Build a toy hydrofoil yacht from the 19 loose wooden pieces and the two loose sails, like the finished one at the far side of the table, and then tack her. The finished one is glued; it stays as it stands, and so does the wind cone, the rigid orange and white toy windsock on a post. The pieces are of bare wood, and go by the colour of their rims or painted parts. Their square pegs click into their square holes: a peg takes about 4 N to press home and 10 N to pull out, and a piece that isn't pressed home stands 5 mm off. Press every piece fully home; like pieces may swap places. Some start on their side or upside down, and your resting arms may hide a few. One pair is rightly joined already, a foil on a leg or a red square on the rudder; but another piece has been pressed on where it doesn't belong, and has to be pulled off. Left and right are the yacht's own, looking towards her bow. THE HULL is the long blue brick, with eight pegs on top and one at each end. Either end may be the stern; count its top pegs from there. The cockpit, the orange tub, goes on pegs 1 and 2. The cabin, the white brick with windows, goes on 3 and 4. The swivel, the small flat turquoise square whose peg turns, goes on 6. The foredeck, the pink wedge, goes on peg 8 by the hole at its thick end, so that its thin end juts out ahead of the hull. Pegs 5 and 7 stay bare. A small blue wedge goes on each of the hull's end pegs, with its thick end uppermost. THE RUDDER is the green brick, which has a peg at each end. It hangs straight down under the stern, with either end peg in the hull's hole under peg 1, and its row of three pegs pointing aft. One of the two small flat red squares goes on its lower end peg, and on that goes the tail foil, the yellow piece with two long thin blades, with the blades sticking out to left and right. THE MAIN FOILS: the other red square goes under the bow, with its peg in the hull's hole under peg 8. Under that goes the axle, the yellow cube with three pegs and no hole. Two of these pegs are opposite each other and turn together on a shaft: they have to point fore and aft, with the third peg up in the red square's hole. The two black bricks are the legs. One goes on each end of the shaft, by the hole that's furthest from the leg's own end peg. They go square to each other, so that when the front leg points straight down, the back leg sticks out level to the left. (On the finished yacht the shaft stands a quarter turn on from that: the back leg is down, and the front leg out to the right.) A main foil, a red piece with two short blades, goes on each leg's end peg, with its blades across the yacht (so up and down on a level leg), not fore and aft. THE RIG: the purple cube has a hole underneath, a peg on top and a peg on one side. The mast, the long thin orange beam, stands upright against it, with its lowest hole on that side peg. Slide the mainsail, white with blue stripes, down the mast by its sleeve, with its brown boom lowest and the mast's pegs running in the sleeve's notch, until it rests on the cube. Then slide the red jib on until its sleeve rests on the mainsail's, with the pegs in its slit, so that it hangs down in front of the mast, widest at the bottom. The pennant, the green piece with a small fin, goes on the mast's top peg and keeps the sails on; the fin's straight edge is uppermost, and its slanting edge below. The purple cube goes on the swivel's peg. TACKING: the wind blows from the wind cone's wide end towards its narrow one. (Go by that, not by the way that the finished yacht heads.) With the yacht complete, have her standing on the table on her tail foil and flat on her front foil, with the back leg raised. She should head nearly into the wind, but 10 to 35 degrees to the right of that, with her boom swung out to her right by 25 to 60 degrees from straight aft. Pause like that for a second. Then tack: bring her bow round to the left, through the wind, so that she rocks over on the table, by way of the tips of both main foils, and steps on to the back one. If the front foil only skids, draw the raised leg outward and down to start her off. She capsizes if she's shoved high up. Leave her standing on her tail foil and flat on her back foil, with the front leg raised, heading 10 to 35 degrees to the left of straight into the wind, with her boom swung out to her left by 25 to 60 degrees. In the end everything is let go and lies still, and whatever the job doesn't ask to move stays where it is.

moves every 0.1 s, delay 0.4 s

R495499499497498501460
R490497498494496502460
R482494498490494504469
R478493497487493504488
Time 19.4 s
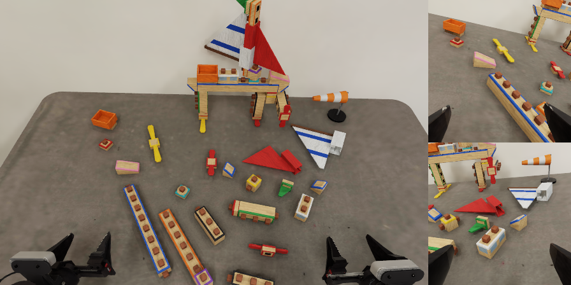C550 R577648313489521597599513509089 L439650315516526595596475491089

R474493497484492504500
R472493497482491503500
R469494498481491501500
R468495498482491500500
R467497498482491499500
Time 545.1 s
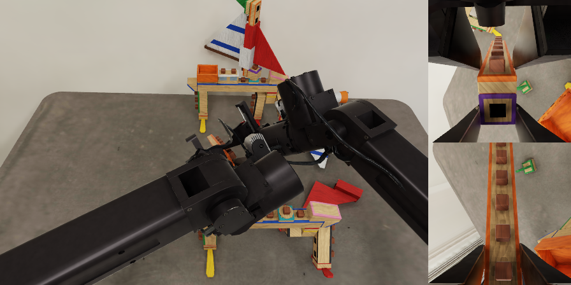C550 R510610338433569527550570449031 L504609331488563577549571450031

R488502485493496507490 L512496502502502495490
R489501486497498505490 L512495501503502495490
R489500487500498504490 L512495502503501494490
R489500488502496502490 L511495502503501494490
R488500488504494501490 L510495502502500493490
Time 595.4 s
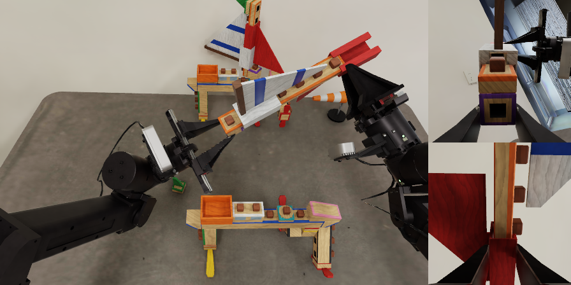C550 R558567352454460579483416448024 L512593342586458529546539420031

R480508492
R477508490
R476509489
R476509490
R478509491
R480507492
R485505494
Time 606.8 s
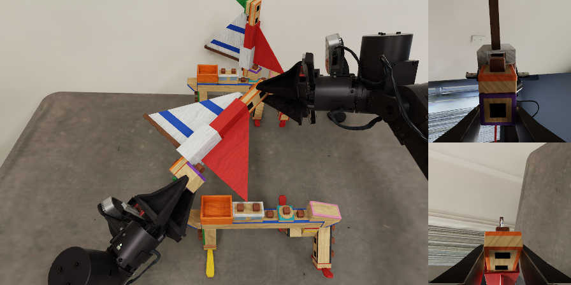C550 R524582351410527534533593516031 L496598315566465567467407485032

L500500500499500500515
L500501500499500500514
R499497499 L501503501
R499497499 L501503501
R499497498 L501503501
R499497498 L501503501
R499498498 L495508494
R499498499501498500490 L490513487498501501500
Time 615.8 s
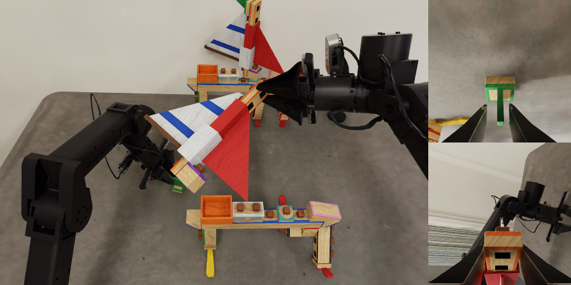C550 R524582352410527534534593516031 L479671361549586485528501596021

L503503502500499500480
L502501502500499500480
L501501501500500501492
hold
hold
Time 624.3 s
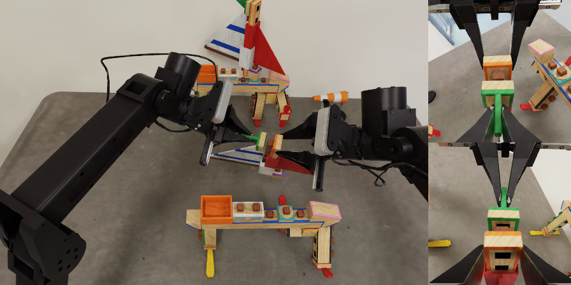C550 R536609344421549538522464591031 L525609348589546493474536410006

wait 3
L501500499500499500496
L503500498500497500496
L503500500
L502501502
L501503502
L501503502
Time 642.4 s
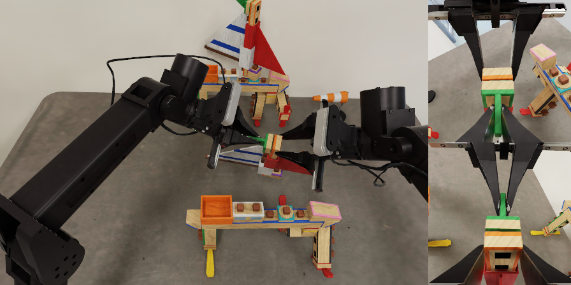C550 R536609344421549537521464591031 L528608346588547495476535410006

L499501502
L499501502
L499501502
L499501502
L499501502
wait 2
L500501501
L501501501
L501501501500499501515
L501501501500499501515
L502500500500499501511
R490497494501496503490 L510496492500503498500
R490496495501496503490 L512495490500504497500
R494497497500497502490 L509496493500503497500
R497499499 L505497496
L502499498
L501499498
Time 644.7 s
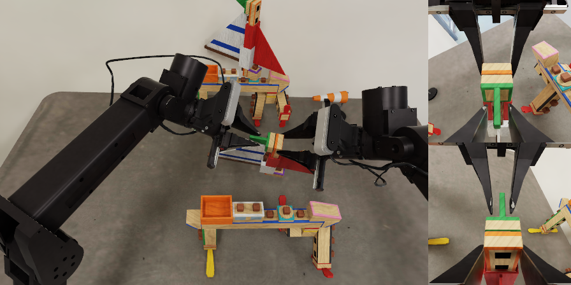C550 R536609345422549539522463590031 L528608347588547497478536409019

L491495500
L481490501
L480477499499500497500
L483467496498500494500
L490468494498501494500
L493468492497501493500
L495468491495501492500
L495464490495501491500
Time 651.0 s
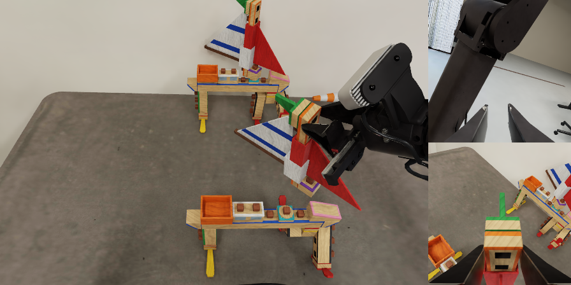C550 R539570324451554569571479567031 L558605241598503478481460410019

R514502507497526505490 L491515535503476494500
R510506510497526504490 L491511539504476495500
R508507511498526504490 L490510541505476496500
R508504508500519503490 L493505529504484497500
R508502508502517502490 L491506531504484498500
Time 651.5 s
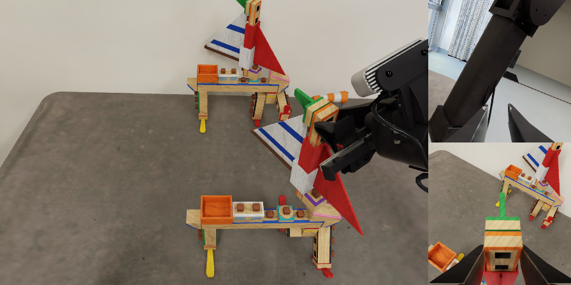C550 R542568322466556576588489547031 L555616247600497506505460408019

R506503508503518502490 L489508535505483499500
R506502508503516501490 L490509532504484500500
R506501508504515501490 L489508532505484501500
R506500507505515502490 L487509535505483502500
R505500507505515501490 L486510535505484502500
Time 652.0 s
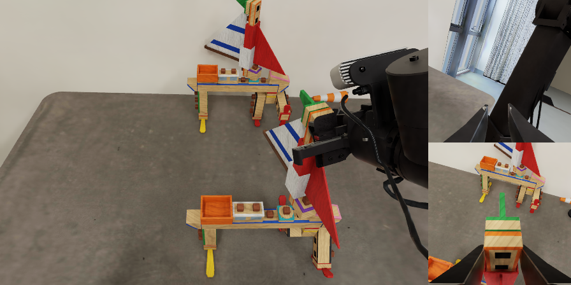C550 R541572324483558580597494524031 L551621261594492532527465411019

R505500506505513501490 L485510534505485503500
R506500505505512501490 L484511535506485504500
R507500505506512501490 L482512537506485504500
R508502505505510500490 L481513537507486505500
R509504504505508500490 L481512537507486506500
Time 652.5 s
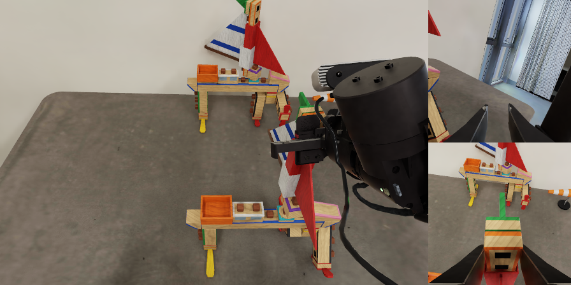C550 R539575325494556583600497509031 L546626277585492552548472417019

R509503503504506500490 L483510533506488506500
R508498503505505500490 L483510530505489506500
R508495504504505499490 L483510528505491507500
R509494503504505499490 L485509525505492506500
R509494503504505498490 L488507521504494505500
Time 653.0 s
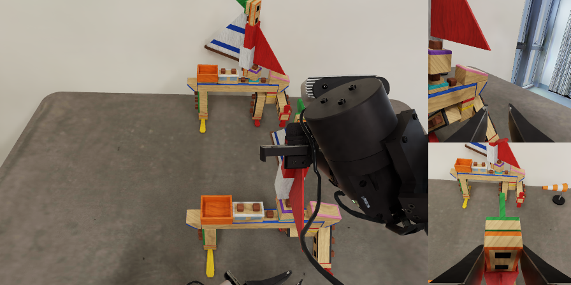C550 R539579326498555584600498504031 L539631291576492565563482424019

R509495503504505498490 L491506516504496505500
R509495503504505498490 L492505514503497505500
R507496502503504499490 L493505512503497504500
R504497501 L495504509502497503500
R502499501 L495503507502498503500
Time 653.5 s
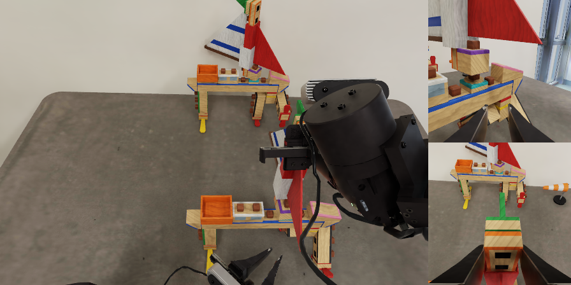C550 R540579326499554584600498503031 L534635301570494571571492430019

L495503507502498503500
L494503509502497503500
L494503509501497503500
L495503508501498502500
L496502505
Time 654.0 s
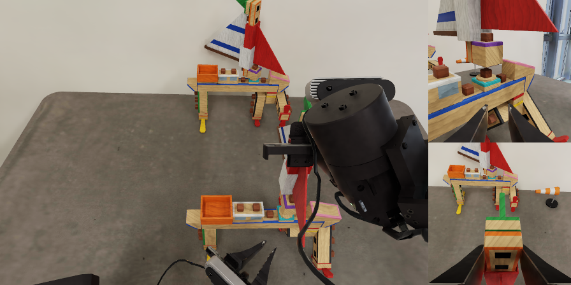C550 R541578327502552586600497499031 L532637304569495572572497431019

L497501503
L498500502
L498500502
L497500502
L498500502
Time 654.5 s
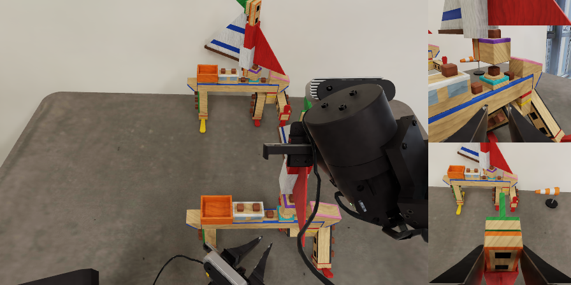C550 R541578327502551586600497499031 L531637306568496573573499431019

L498500502
L499500502
hold
hold
hold
hold
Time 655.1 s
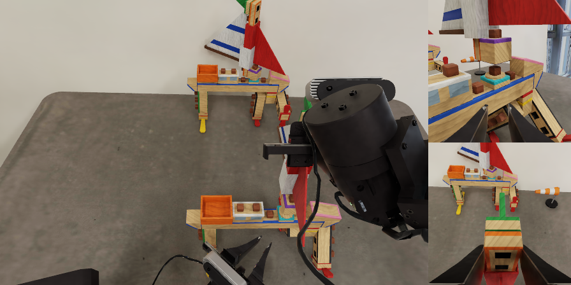C550 R541578327502551586600497499031 L531637307568496573573499432019

R499502500
R499504499501499501490
R499503499
hold
R498499500
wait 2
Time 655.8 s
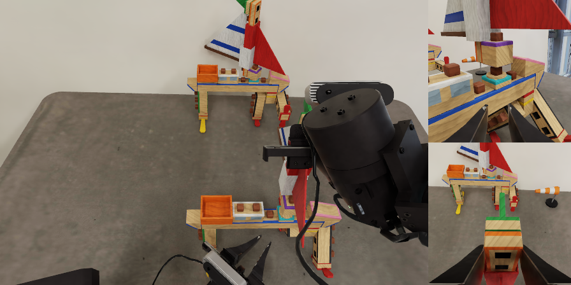C550 R542579326502551586600497499031 L531638307568496573574499432019

hold
hold
hold
R498500500
R498500500
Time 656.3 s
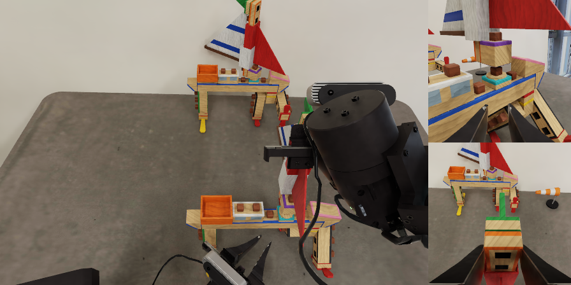C550 R541579326502551586600497500031 L531637307568496574574499432019

hold
hold
hold
hold
R499501500499500499490
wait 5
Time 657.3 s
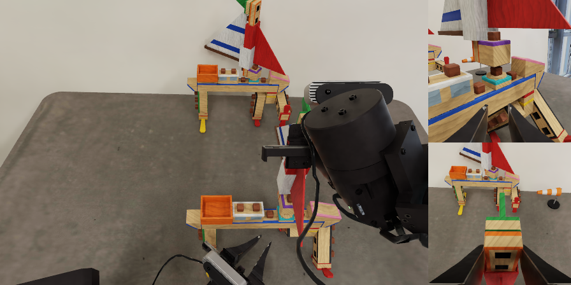C550 R541579327502551586600497500031 L531637307568496574574499432019

R500501500
R500502500
R500504500
R500504500
R500504500
R500505500
R500503500
hold
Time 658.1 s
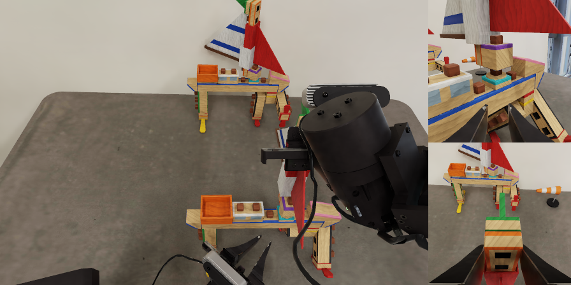C550 R541580326502551586600497500031 L531637307568496574574499432019

hold
hold
R500505500499499499490
R499509499497499498490
R499511498496499497490
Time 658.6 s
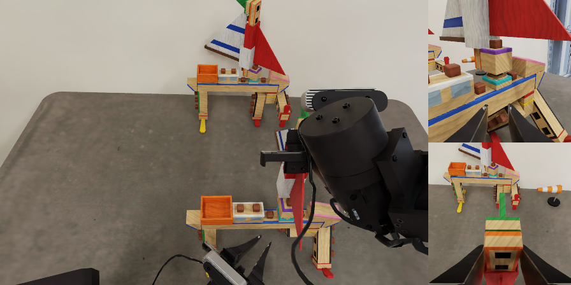C550 R541581326502552586600497500031 L531637307568496574574499432019

R499513498495498496490
R499515498495498497490
R499516498496498497490
R500514498496498497490
R500512497496498497490
R499505499497499498490
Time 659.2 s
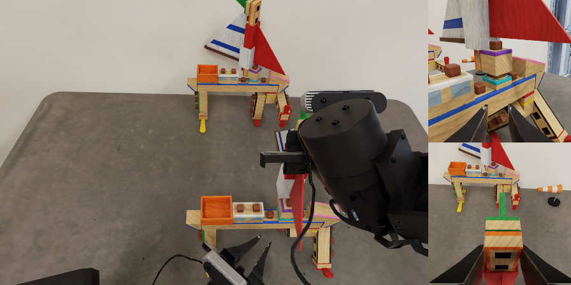C550 R541582326502552586600497500031 L531637307568496574574499432019

R499498500499500500490
R499498500
R500497499
R500497499
R501498500
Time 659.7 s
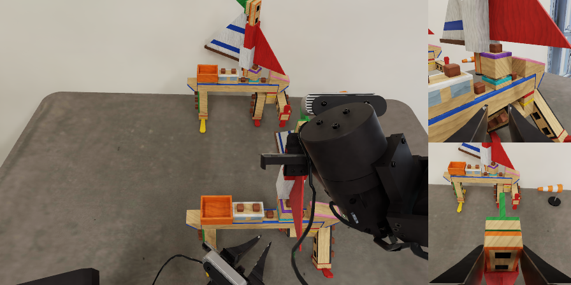C550 R541583326502552586600497500031 L531637307568496574574499432019

R501498500
R501498500
R501498500
R501498500
R501498500
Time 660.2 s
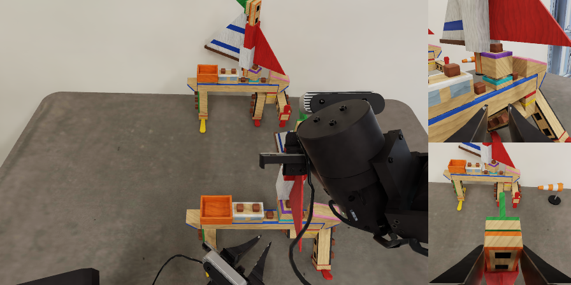C550 R540583326502552585600497500031 L531637307568496574574499432019

R501498500
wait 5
R500499500500497500490
R498500500500493500490
R497500500500490500490
R496500501500489500490
R496500501500488500490
R495500501500487500490
R494500500500487500490
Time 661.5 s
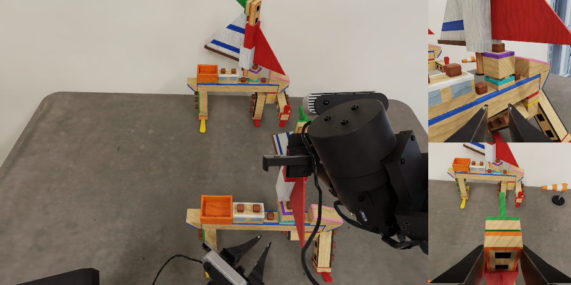C550 R541583326496553585600497507031 L531637307568496574574499432019

R494500500500487500490
R494500500500486500490
R494500500501486500490
R493500499501486500490
R492499499500486501490
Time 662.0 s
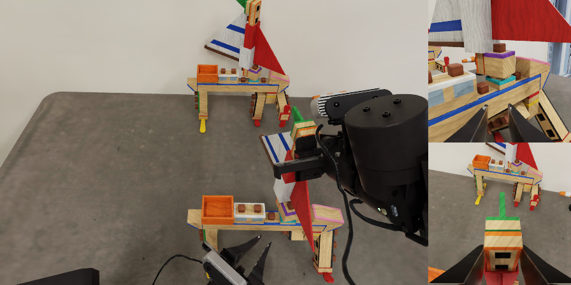C550 R540583326481554582597498524031 L531637307568496574574499432019

R492499499500486501490
R492499499500486501490
R492499498501485501490
R492499498501485501490
R492499498500485501490
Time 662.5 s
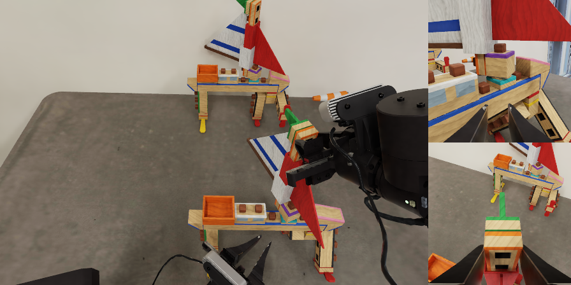C550 R539583326467554577591498541031 L531637307568496574574499432019

R492499498500485500490
R492499497500485501490
R492499497501485501490
R492499497500485501490
R492499497500485501490
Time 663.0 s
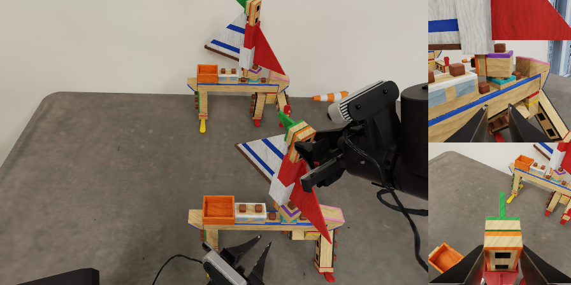C550 R538583325453555569582498557031 L531637307568496574574499432019

R493499496500485501490
R493499496501485501490
R493499496501485501490
R493499496500484501490
R493499496500484501490
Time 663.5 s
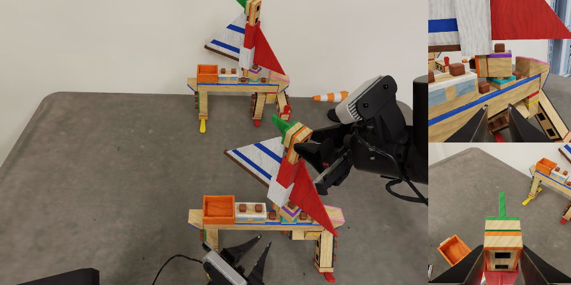C550 R538583325442555560571499570031 L531637307568496574574499432019

R493499496500484501490
R493499495500484502490
R494499495500484502490
R494499495500485502490
R494499495500487502490
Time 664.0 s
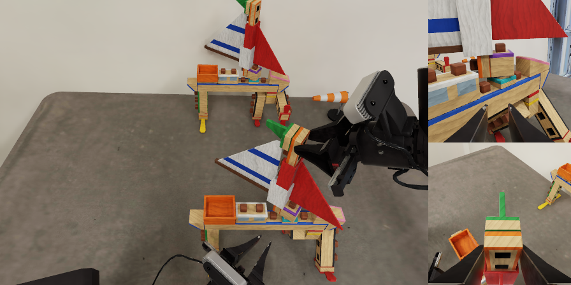C550 R537583324432556546555498583031 L531637307568496574574499432019

R494499495500489503490
R495499495500490503490
R495499496499492503490
R495499497499494503490
R495499498499496503490
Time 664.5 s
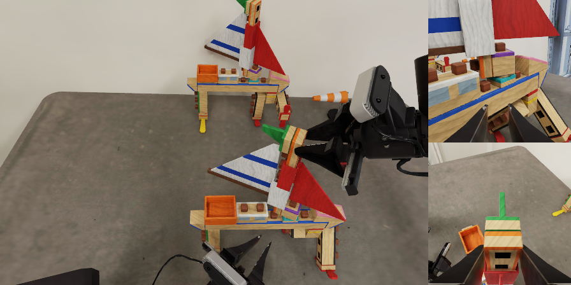C550 R536583323426557536543498590031 L531637307568496574574499432019

R495499498499497503490
R495499498499497503490
R496499498499497503490
R496499498499497503490
R496499498499498502490
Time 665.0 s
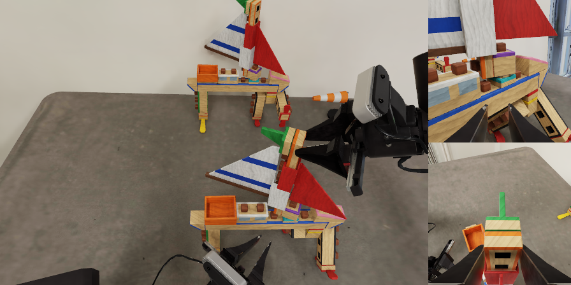C550 R536583323425557534539498592031 L531637307568496574574499432019

R497499498
R497499498
R497499498
R498499498
R498499498
R499499498
